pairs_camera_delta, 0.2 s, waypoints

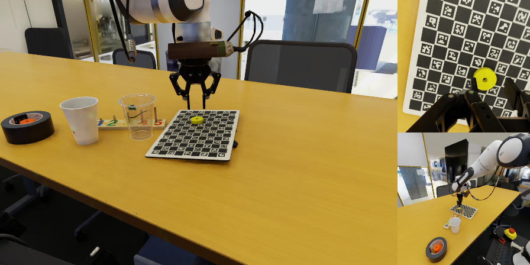R -7 -77 751, 3 90 43, -100 5 -2, 39. Camera 332, -1 -90 -44

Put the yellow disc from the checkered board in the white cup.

position x=+1 y=+1 z=+11 rotation rx=+0.9 ry=-1.5 rz=+0.8 grip=-1
